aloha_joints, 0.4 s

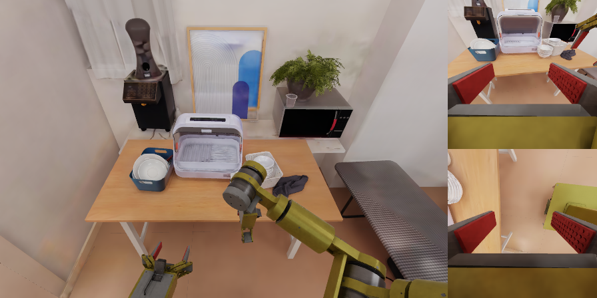R joints -64 115 -144 74 1 -104 -38, 459 -70 175, 14 1 -99, -98 -11 -14, 83. L joints -38 -103 134 -109 116 27 -83, 370 156 213, 93 -14 -35, -15 -99 1, 83. Torso joints 375. Base. Camera 58 0 898, 76 0 -66, 0 -100 0
[-0.666, -1.791, 2.331, -1.895, 2.020, 0.463, -1.456, 1.00, -1.119, 2.002, -2.517, 1.289, 0.020, -1.807, -0.669, 1.00, 0.375, 0.000, 0.000, 0.000]

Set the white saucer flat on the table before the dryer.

[-0.666, -1.791, 2.331, -1.895, 2.020, 0.463, -1.456, 1.00, -1.119, 2.002, -2.517, 1.289, 0.020, -1.807, -0.669, 1.00, 0.375, 0.020, 0.005, -0.009]
